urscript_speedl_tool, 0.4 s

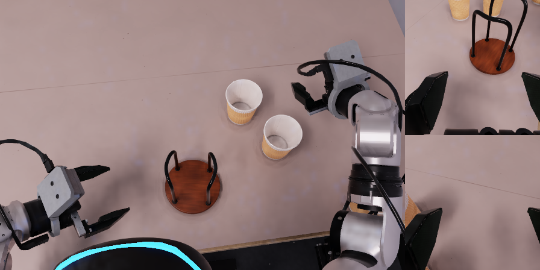R 210 568 361, -27 57 77, 93 -4 36, 82. L -144 561 146, 78 44 44, 50 -1 -87, 74. Camera 678, 0 92 40, 100 0 0

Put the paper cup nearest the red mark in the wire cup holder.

speedl(in_tool([-0.012, -0.112, -0.081, 0.67, -0.57, -0.61]), a=5) # right
rq_move(0) # right
speedl(in_tool([0.001, -0.024, -0.024, 0.01, 0.01, -0.01]), a=5) # left
rq_move(0) # left
